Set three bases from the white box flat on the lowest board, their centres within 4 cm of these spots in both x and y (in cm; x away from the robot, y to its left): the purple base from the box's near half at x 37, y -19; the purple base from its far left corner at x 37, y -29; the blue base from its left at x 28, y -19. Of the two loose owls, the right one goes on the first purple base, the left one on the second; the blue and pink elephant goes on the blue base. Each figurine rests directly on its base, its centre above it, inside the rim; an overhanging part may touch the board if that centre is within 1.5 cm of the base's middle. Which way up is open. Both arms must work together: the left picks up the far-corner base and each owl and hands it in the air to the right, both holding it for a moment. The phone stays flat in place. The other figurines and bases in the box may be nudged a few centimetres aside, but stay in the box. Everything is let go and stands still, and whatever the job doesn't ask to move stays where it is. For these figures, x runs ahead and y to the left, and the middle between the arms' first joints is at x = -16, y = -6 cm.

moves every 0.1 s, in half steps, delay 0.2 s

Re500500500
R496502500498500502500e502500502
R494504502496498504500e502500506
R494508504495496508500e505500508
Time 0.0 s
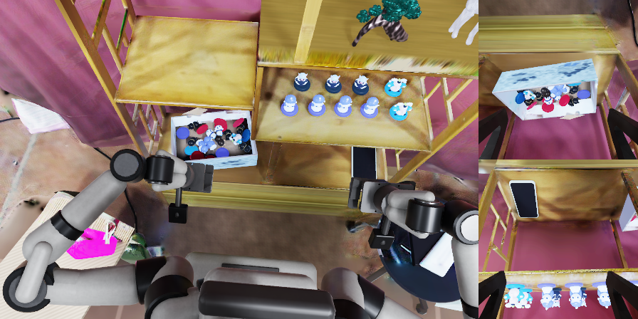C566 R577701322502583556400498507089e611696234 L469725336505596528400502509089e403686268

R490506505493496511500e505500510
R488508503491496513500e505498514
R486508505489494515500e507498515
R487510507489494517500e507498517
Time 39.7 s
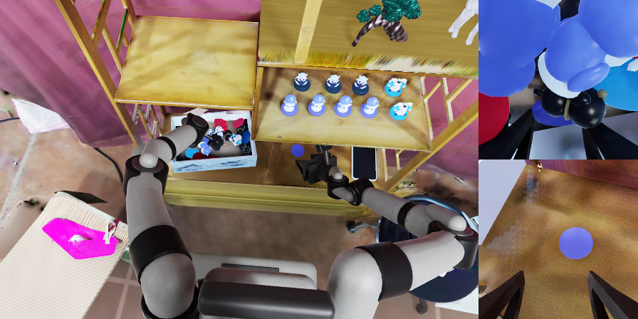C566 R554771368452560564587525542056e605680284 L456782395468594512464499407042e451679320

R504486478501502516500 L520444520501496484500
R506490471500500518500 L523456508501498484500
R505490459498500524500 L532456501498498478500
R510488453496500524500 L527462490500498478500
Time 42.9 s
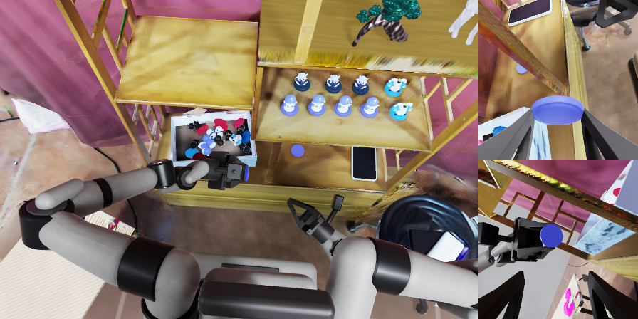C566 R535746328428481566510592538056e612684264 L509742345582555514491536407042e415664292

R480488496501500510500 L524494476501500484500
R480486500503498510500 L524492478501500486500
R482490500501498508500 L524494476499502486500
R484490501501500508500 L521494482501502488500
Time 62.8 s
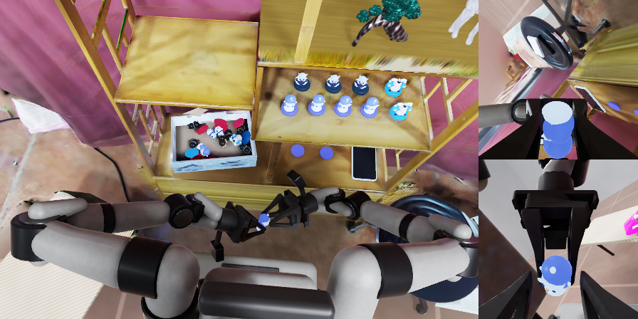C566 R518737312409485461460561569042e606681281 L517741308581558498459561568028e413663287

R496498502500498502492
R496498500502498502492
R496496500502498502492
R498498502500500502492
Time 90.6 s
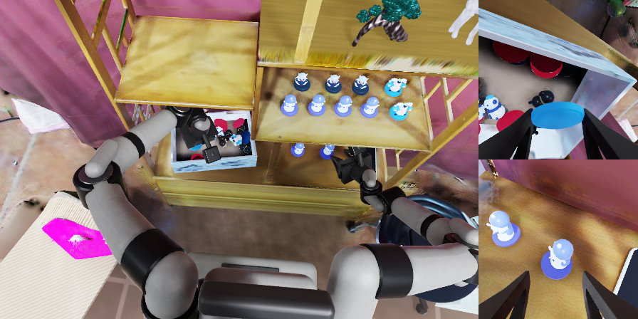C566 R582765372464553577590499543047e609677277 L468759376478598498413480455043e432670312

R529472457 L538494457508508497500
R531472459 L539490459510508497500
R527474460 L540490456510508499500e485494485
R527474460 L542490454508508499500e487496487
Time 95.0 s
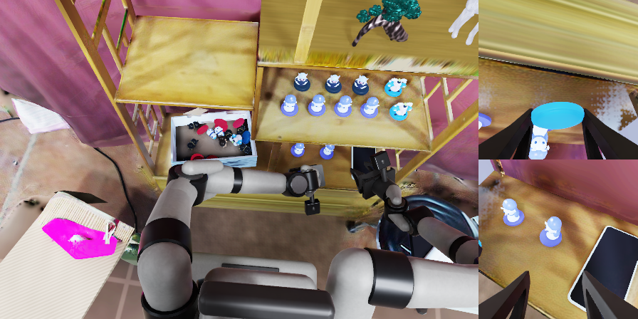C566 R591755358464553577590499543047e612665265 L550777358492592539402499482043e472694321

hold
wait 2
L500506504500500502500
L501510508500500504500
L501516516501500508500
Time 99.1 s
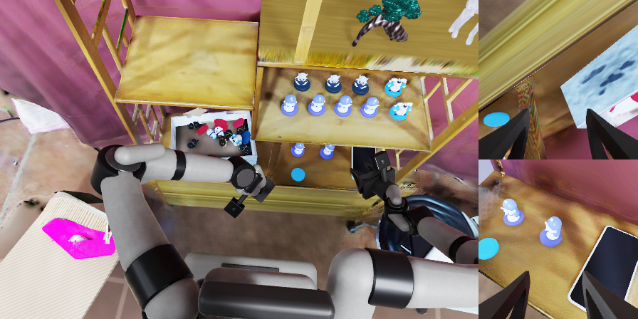C566 R591755358464553577590499543047e612665265 L508760351498590543424471558050e444658314

L455490558502520504500e483494489
L453492562502516504500
L459494560502518506500
L465494555504516506500
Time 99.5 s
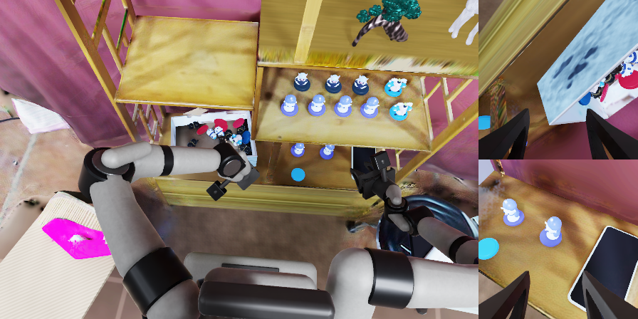C566 R591755358464553577590499543047e612665265 L501758361503590544435468569050e441656312

L465492557504518506500
L465492559502520506500
L466492553502514506500
L474494548502516504500
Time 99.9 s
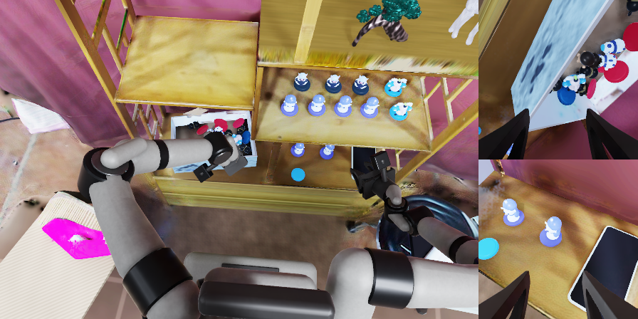C566 R591755358464553577590499543047e612665265 L493757373506589546446464576050e441656312

L474496554502520504500
L477498540502512502500
L496510524498516500500
L514522521496526496500
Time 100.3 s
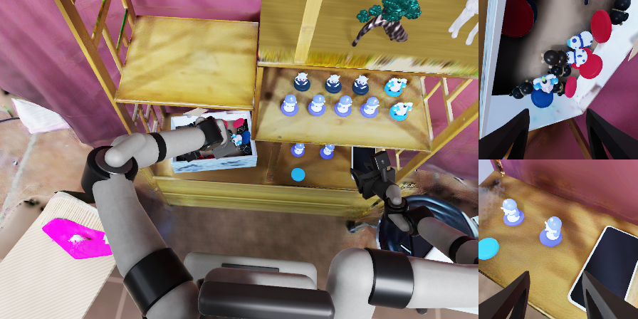C566 R591755358464553577590499543047e612665265 L487755384508587548455460580050e443656313

L520532522496526496500
L522540502492520497500
L530538493492518495500e537512515
L520522496496512496500e537496509
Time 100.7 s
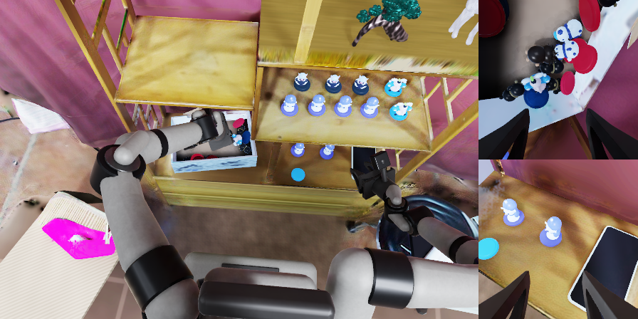C566 R591755358464553577590499543047e612665265 L490759388518588543469464588050e446659315

L514512503498506498500
L517500513502506498500
L513510507
L508512503498504498500e527500506
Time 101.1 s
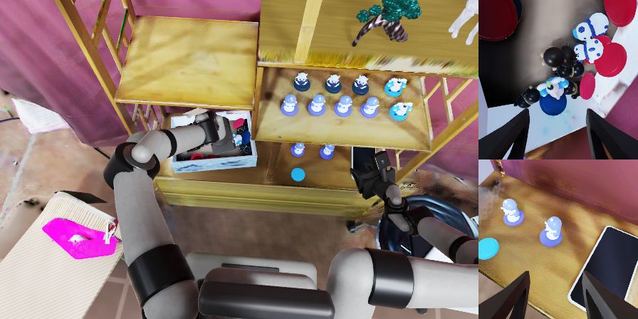C566 R591755358464553577590499543047e612665265 L493764388522589540474466590050e451661318

L510514499e531498505
L508508501
L512502505
L506506505
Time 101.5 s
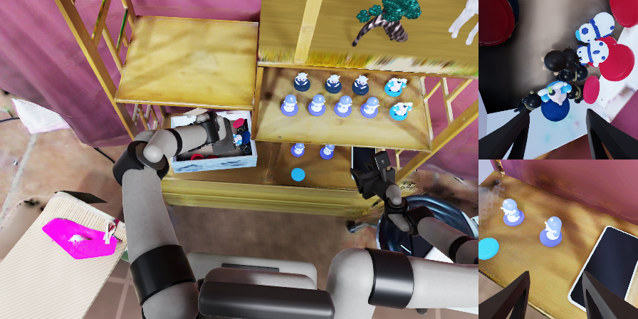C566 R591755358464553577590499543047e612665265 L494767388523590538476467591050e455662319

L504506506
L506504501e514498503
L506504498e512498501
hold
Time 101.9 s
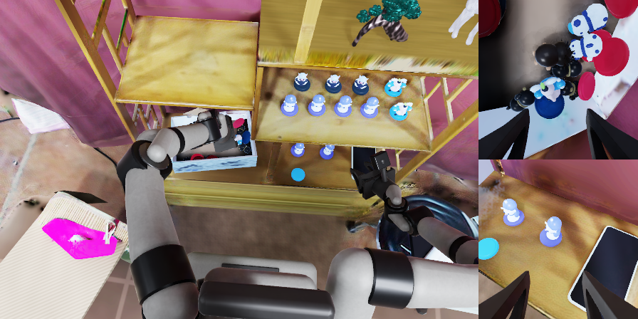C566 R591755358464553577590499543047e612665265 L495767389523589539475467591050e456663319

hold
hold
hold
hold
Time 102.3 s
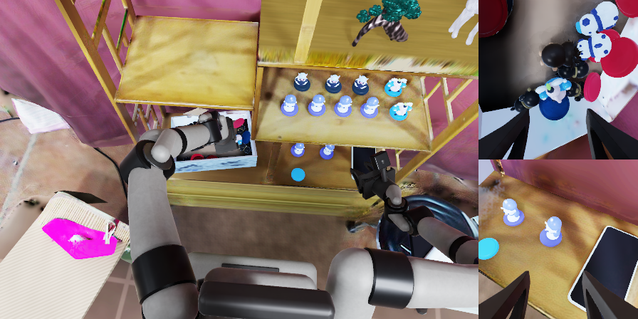C566 R591755358464553577590499543047e612665265 L495768389523589538475468591050e457663319

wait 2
L502506502500502498500
L504512502
L506524505498504500500
L512536505496508500500
L516540505496508500500
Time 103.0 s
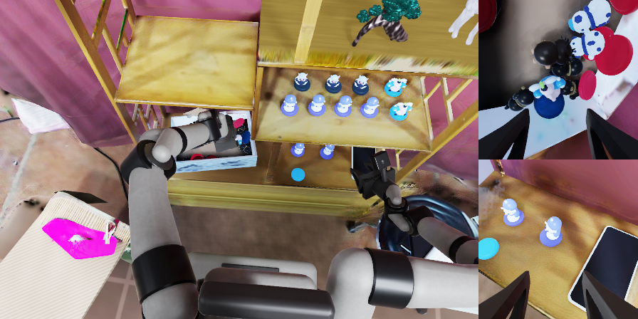C566 R591755358464553577590499543047e612665265 L495768391524589538476467591050e458665320

L518538504496506500500
L514532503e531528505
L512528503e528522504
L512522503
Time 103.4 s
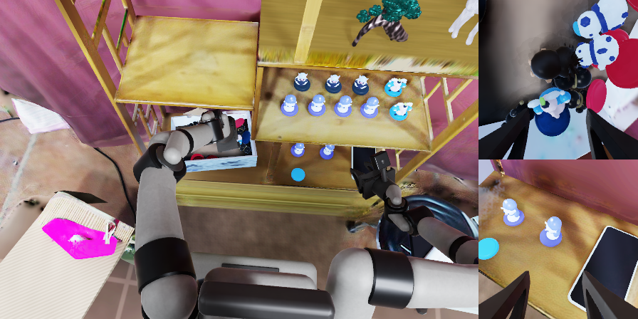C566 R591755358464553577590499543047e612665265 L497775393525590536480469593050e463671321

L512520503
L508518499
L504514500
L504506500500502498495
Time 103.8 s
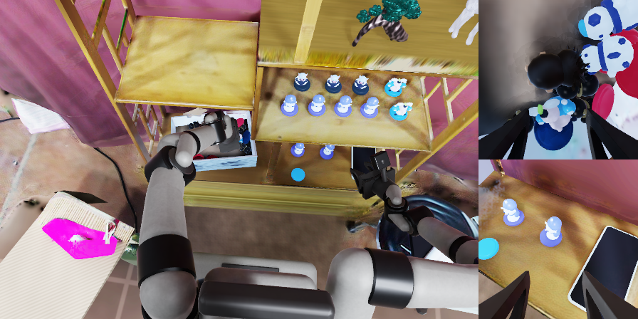C566 R591755358464553577590499543047e612665265 L499779394525590535480469593050e466674322

L502504500500502500495
L500502498500500500492
L500502498500500500492
L500502498500500500492
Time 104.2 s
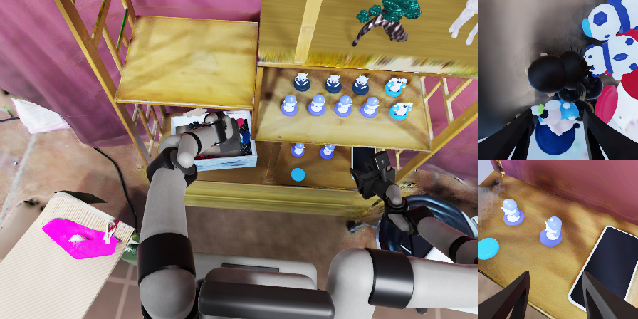C566 R591755358464553577590499543047e612665265 L499779394526590535480469593043e467676322

L500502498500500500492
L500502498500500500492
L500502498500500500492
L500502498500500500492
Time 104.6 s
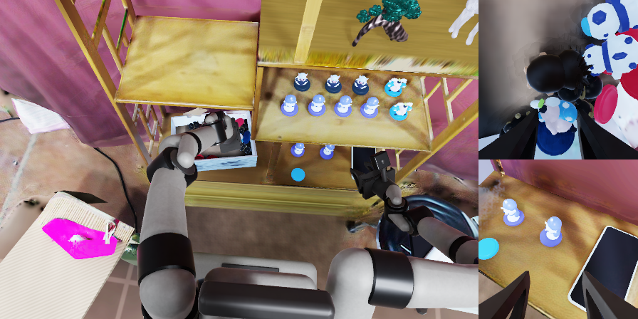C566 R591755358464553577590499543047e612665265 L499779394526590535480469593033e467676322

L500502498500500500495
L500502498500500500495
L500490496500500500506
L498480494
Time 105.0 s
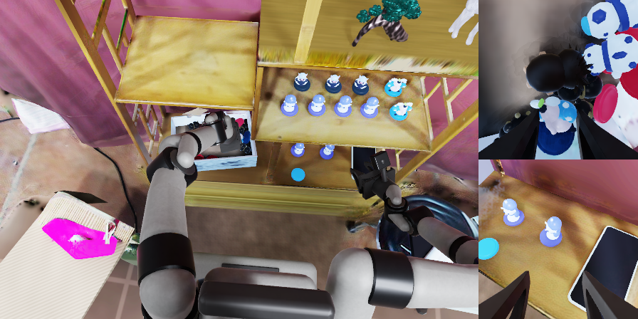C566 R591755358464553577590499543047e612665265 L499779394526590535480469593033e466675322

L495466492
L488456495500498502506
L486450501
L486450505502498502507
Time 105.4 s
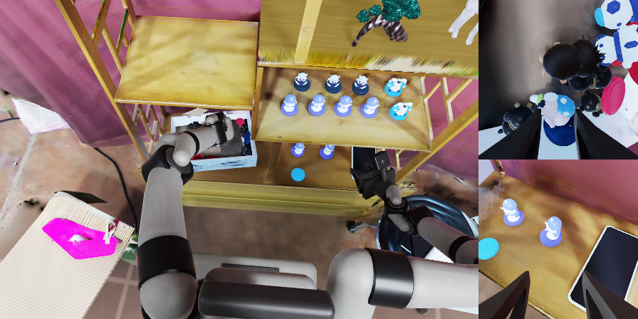C566 R591755358464553577590499543047e612665265 L500776390527590533481471594027e464671321

L488472503
L500500500500500500500
L500500500500500500514
L498496502
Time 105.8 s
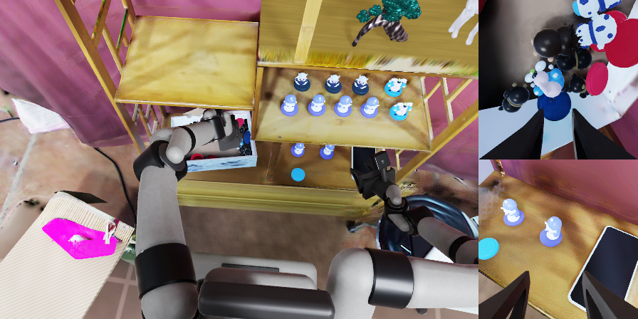C566 R591755358464553577590499543047e612665265 L499769391526590535481469593025e463666320

L496494504500500500494
L498498502500500500492
L498496502500500500492
L498496504
